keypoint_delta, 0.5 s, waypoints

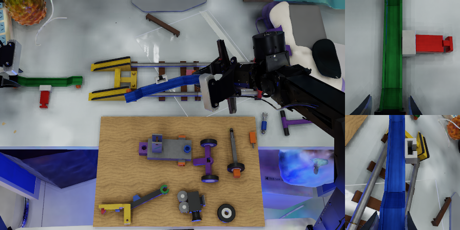R 66 763 398, -84 50 22, -23 -69 69, 22. L -374 819 428, 57 82 6, 1 7 -100, 32. Camera 855, 1 93 37, 100 -1 0

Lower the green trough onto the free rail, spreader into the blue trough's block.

R506507510501500486515543465 L500500500500500496500500505
